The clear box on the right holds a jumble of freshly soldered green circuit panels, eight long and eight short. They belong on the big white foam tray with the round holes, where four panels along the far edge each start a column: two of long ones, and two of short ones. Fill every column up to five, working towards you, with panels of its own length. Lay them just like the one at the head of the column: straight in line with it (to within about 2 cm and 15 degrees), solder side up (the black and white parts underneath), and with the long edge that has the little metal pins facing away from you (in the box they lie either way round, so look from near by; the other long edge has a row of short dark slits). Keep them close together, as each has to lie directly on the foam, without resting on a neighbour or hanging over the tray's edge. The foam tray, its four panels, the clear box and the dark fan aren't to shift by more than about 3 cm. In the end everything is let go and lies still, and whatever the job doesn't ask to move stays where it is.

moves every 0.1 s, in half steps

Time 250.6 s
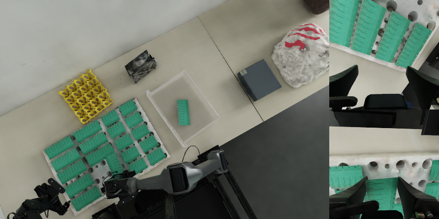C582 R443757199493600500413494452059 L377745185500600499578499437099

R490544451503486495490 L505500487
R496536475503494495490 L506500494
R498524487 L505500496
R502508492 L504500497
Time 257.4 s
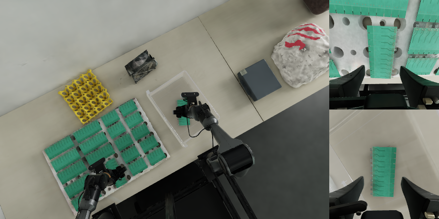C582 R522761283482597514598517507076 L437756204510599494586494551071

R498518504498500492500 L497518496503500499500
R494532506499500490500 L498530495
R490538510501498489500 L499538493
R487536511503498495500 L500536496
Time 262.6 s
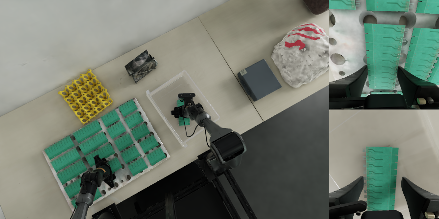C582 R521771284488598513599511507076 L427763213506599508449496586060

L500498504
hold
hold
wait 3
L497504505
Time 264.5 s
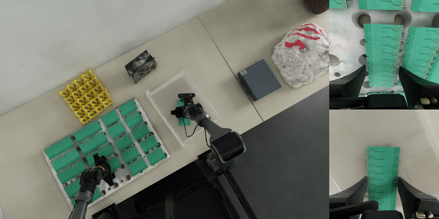C582 R521771284489599513599510506060 L426763215506599509450495586066

R503488504 L498486499
R504478505 L496470498
R502446505 L481458494501514503500
R501416507 L466450488500526504500
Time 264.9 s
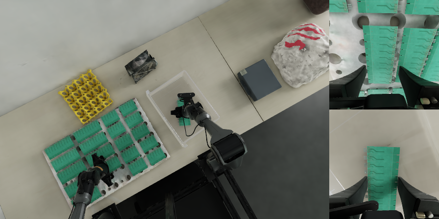C582 R521767283489599511599510508060 L424760215506599510452494587066

R473394503504488502460 L450460484500552509500
R446386495504474502490 L442470482499572511500
R410406485504454500490 L437476481499586513505
R386428479504440500490 L435478480499592513505
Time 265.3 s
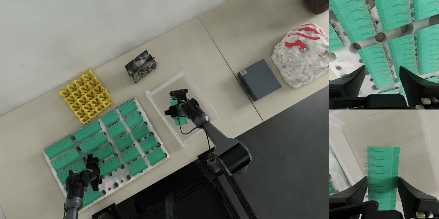C582 R513753283488599509597510520060 L417756213506599508481493598068

R375448470504432500490 L436480479499592513509
R373462462504430500490 L437480477499594513506
R375474449503432499490 L439480473499594513508
R374480442502432501490 L438480471498594512506
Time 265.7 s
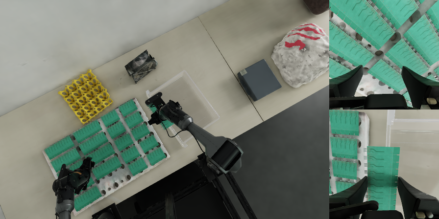C582 R489747276485599505579509561060 L405753209504600506537493592080

R378484431502432501490 L440480467498592512500
R382486424503432504490 L441480465496592511500
R388490413501434503490 L444480465496592511500
R392492406500436504490 L446480461497594510500
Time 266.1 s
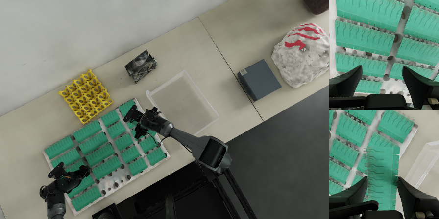C582 R472746265484599501553507585060 L397751205503600504574495568082

R399494397500438504490 L448480458495594509500
R405494391500438504490 L451480457495594509500
R413496384500438504490 L453480453496592507500
R421496379500438504490 L455480453496592507500
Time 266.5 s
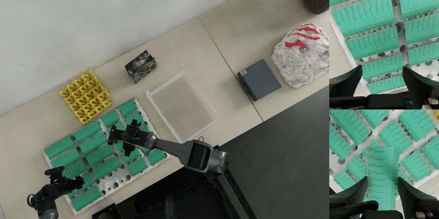C582 R454747245485599495514507599060 L388749198502600502599498516082

R428500374500440504490 L457480449494592506500
R434500370499442506490 L460480448494592506500
R444502364499442506490 L464482448494586503500
R450504363499444506490 L470482451495582502500
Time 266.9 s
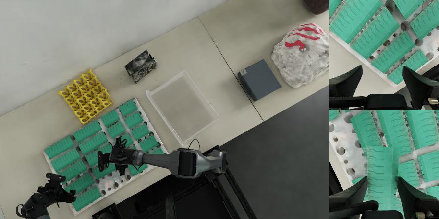C582 R444749226486599491484507598060 L382747191501600501596499473082

R459508359497444505490 L476484457495568502500
R463512359497446505490 L482486463495558502500
R468524380497458505490 L489488471497542501500
R469534399497470505490 L492488477497530501500
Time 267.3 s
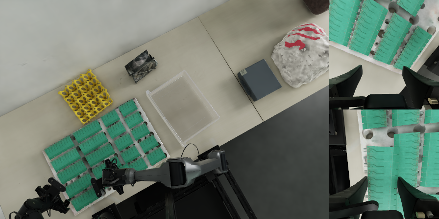C582 R438755201489598486452507588060 L378746185501600500581499441082

R472542434496484503490 L496490486497518501500
R472542460497494505490 L499492490497508501500
R477526483496500507490 L499492493
R482510492496502507490 L501492494
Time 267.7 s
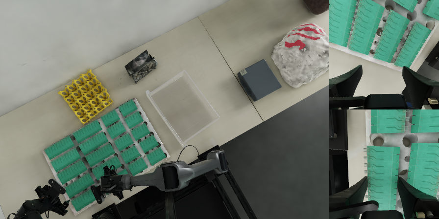C582 R435763195491599486448507585060 L378746184501600500578499437082

R485496494496502507490 L501492494
R489492496497502505490 L501492494
R491488495497502505490 L500494496
R491486495497502505490 L500496496
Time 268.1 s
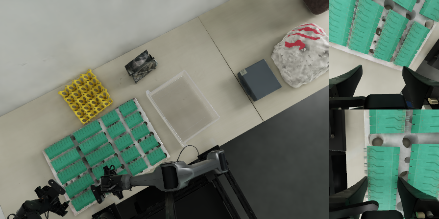C582 R435764195490599486448507585060 L378745184501600499578499437082

R490486497497502505490
R491486495497502505490
R491486495497500505490
R493488496497500505490
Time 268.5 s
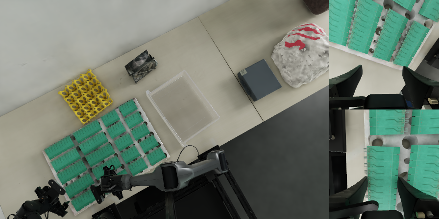C582 R434764195489598486448507585060 L378745184501600499577498437082

R495488497
R496490500
R499494502
hold
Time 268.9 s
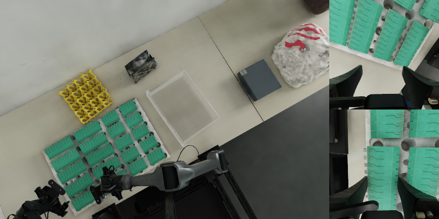C582 R434763194488598485448507585060 L378745184501600499578498437082

hold
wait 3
R501504503502500496490
R499506506505500496490
R499506506505500496490
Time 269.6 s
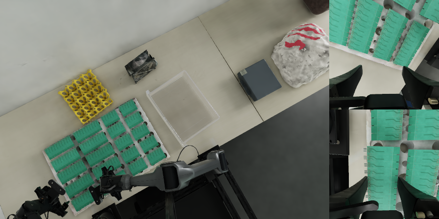C582 R433762194487598484448507585060 L378745184501600499578498437082

R503512506505502496490
R506514506505502496514
R506514506505502496510
R506514506505500496507
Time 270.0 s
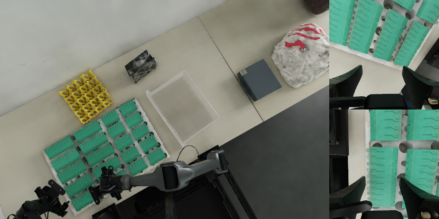C582 R433762195487598485448506585069 L378745184501600499578498437082

R506514506
R505512503
R506510501
R505488503 L505502507500492500500
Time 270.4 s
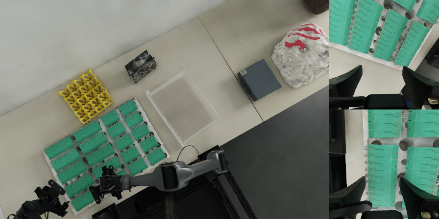C582 R434763195489598487448506585069 L378745184501600499578498437082

R506470506 L511504513500482500500
R517454532500502500500 L524506522501462498492
R525440557499506502500 L533510532501448498492
R532442604500512504500 L548516538502430496493
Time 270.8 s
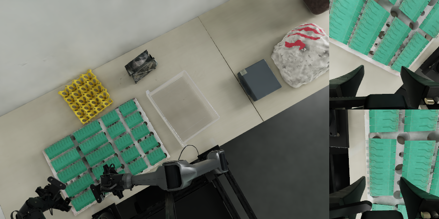C582 R437757200490599487449506586069 L381745187501600498589498454074

R535452640501516503500 L556518544502416496500
R539462656501520503504 L563518544503408495500
R544464657501520503500 L564518545503404495500
R555464649500520504507 L566518541503402495500
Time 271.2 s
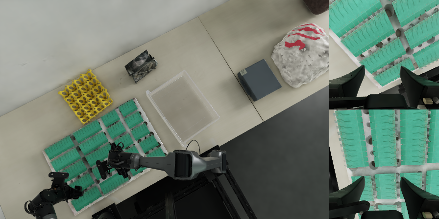C582 R445752225490599490459505591073 L391747193503600498600497501072

R562464644500520504505 L568520538501402494500
R573466636500520504507 L569518531501402494500
R583470632502522505506 L571518528499404493500
R595472623502522505500 L572518523499402493500
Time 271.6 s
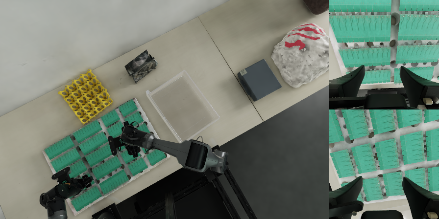C582 R456747245489599492469504595081 L400749197505600498589496546072

R601474615502524505500 L571518521498402492500
R611476605502524505500 L571518516498402492500
R617478599502524505500 L571518512497402494500
R628482587502524505500 L572518506495402493500
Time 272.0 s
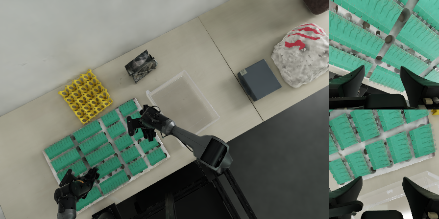C582 R478744265488599495485503599082 L412752199508600498547498588072

R634484576502526505500 L572516501495402493500
R630488558502524505500 L570516497492402493500
R624490545502524505500 L569516495492402493500
R603494529503520504500 L563516489491408495500
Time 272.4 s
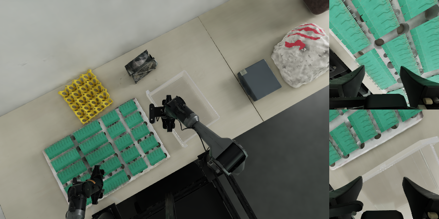C582 R500742275487599497499503600082 L423754198510600498496502600072

R587496520503518504500 L560516487491414495500
R562498511504512505500 L548514488491428495500
R544498508504510505500 L541512488493440496500
R520496504502506505500 L530510491496456495500
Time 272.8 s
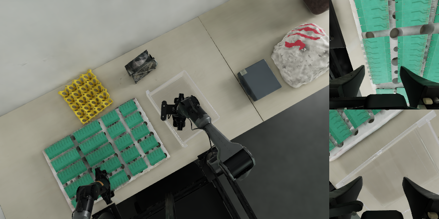C582 R510742276486599499506502600082 L430756197511599498459506591072

R508496502 L524508493497468496500
R502496501 L516506495499480497500
L511506497499488497500
L506506497
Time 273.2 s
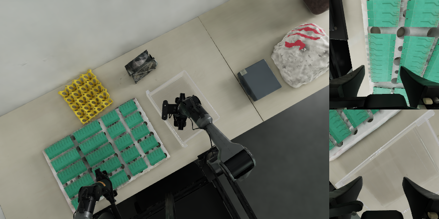C582 R511742277486599499507502600082 L432756196511599499450507586072

L506506497
L506506497
L506506497
L505504498
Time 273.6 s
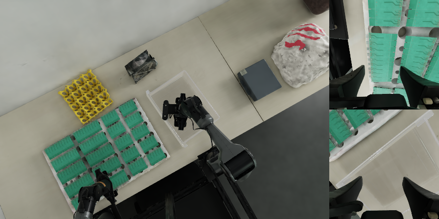C582 R511741276484599499507502600082 L432756196512599499449507586072

L503502499
hold
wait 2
L498510499501502503500
L496518498
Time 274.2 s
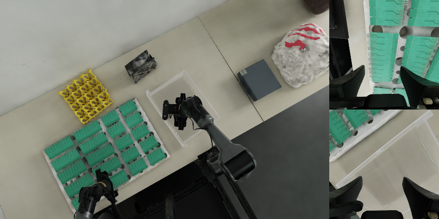C582 R511741276484599499507502600082 L433757196512599499449507585072

L496528498
L496536498
L497536496
L499532497
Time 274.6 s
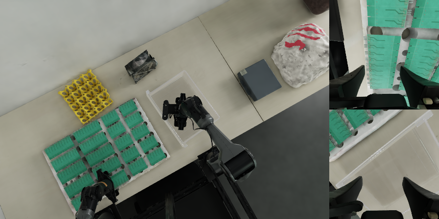C582 R511741276484599499507502600082 L432762195511599500448506585072

L499522497
L501514498
L501508498
L501504498
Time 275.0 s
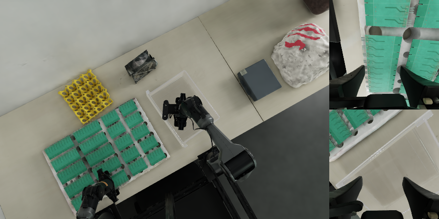C582 R511741276484599499507502600082 L432764195511599500448506585072

L499504497
L499504497
hold
hold
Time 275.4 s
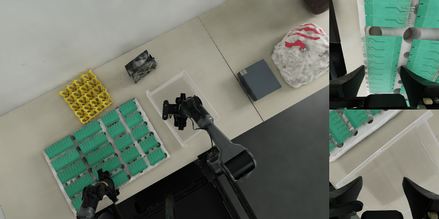C582 R511741276484599499507502600082 L432764195511599500448506586072

hold
hold
L500500500500500500479
L500500500500500500479
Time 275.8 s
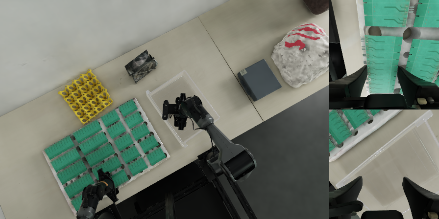C582 R511741276484599499507502600082 L432764195511599500449506586060

L501500498500500500491
L501500498500500500492
L499500497500500500492
L498500499500500500492
L500490500
L500480500
L500462500502508501490
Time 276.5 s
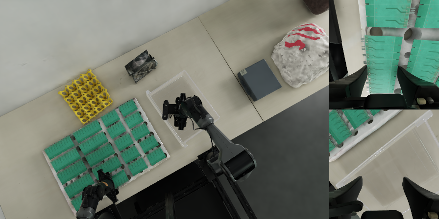C582 R511741276484599499507502600082 L432763195512599499449507586059

L501444503504516502490
L499450506507546504490
L497466505508576507490
L494480506509594509490
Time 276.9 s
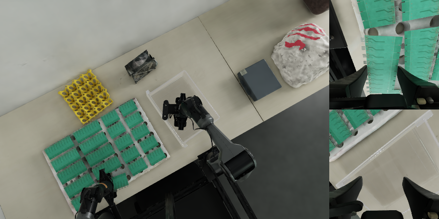C582 R511741276484599499507502600082 L433758194511599498473505596059

L495484509509600509490
L494486511510602508490
L495486509510602508490
L495488509510602508490
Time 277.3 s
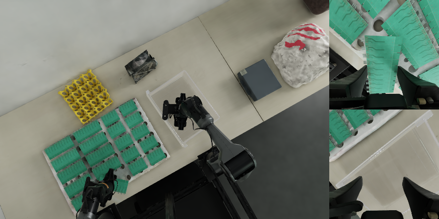C582 R511741276484599499507502600082 L433757194507600496529502596059

L497490510507602508490
L496488511507602508490
L495488513507602508490
L496490511505602507490
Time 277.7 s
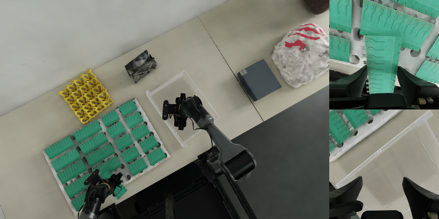C582 R511741276484599499507502600082 L433757195502600496576501565059

L496492511505602507490
L498492512503602506490
L498492512502602508490
L497494514502602508490
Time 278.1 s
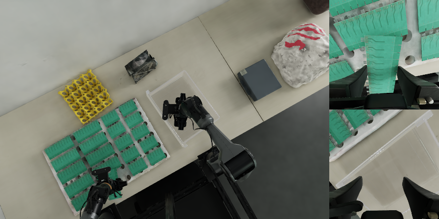C582 R511741276484599499507502600082 L433757195498600496599502514059

L498494512502602508490
L498494512500602509490
L499496515500602509490
L499496515500600509490
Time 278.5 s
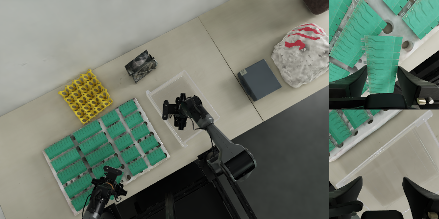C582 R511741276484599499507502600082 L433757195493600497591505458059

L499496515498600508490
L500498516499592506490
L500502516499582506490
L500516516502554505490
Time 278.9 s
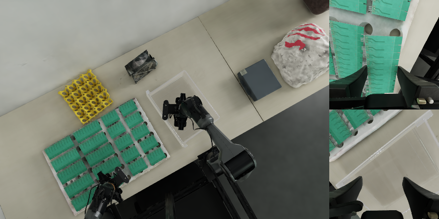C582 R511741276484599499507502600082 L434758195489599497560504420059

L500532516503532504490
L499530515504514502490
L498522512504508500490
L498508512504504500490
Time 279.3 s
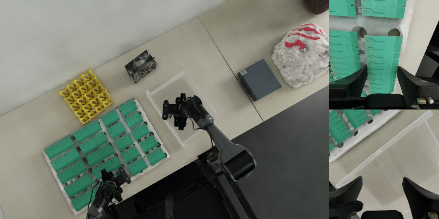C582 R511741276484599499507502600082 L434763196489599498552504415059

L499502511504504500490
L497498510
L497498510
L498498508
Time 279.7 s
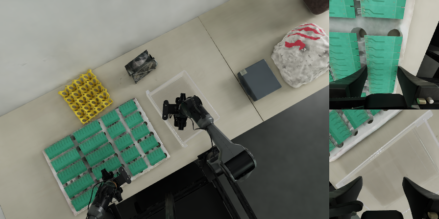C582 R511741276484599499507502600082 L434763196489599498552504414059

L498498508
L498498508
L499498506
L498498504
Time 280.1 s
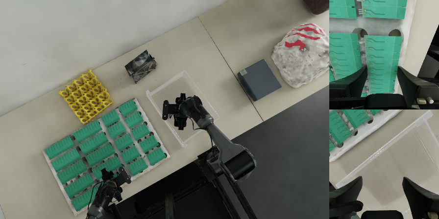C582 R511741276484599499507502600082 L434763196489599499551505414059

hold
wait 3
L500502504
L500506504
L500504504
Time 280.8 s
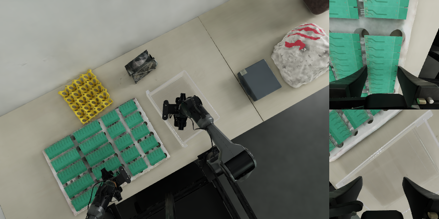C582 R511741276484599499507502600082 L433763197489599500551506414060

L501504503
hold
hold
L500502500500500500514
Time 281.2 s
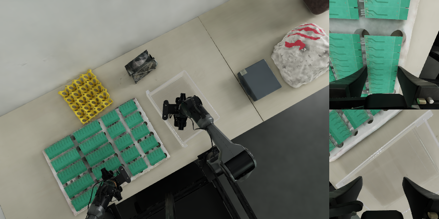C582 R511741276484599499507502600082 L433764197489599500551506414060

L500500500500500500507
hold
hold
hold
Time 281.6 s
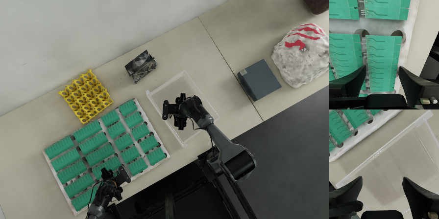C582 R511741276484599499507502600082 L433764197489599500551506414066

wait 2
L498486499
L496472498
L478458502498498499500
L461450501
L439454503496492498500
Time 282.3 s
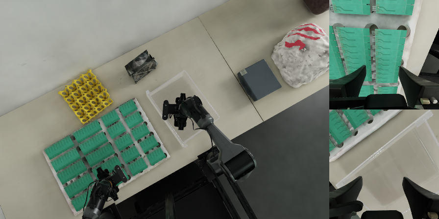C582 R511741276484599499507502600082 L428758199488599500552506415066

L426462505496488495500
L417470505495486493511
L415472501497486494511
L413474493498486492516
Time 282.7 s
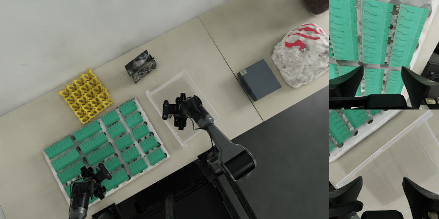C582 R511741276484599499507502600082 L414753200490600498559504419079

L412476486498486492512
L412478477496486491517
L413480471499488490512
L414480462499488490505
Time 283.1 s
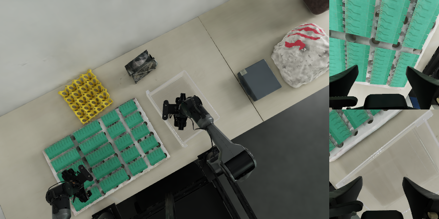C582 R511741276484599499507502600082 L397749197494600496566501425098

L415480455500488491500
L424482451500488491500
L434484450503490490500
L450486454502492492500
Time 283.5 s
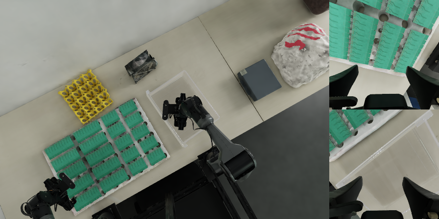C582 R511741276484599499507502600082 L383746189497600497571500430099

L460488460504492493500
L477490471503494495500
L487492479503496495500
L499496490501498494500
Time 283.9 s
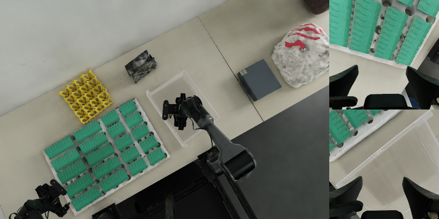C582 R511741276484599499507502600082 L377745184498600498574500432099

L504498497
L508498502
L508498502
L508498502
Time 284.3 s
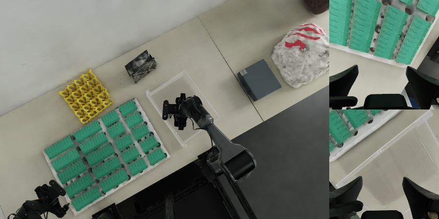C582 R511741276484599499507502600082 L377745183499600498574499432099

L508498502
L508500502
L504500500
hold
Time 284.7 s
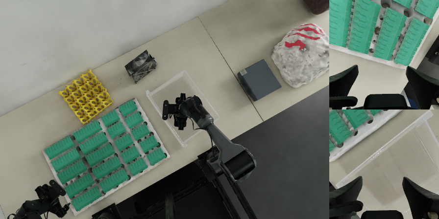C582 R511741276484599499507502600082 L378745183500600498574499433099

hold
hold
hold
hold
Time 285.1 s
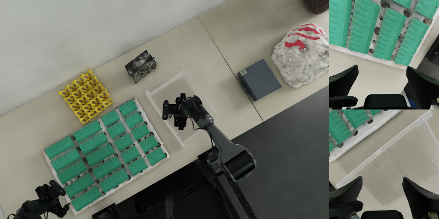C582 R511741276484599499507502600082 L378745183500600498574498433099

hold
hold
hold
hold
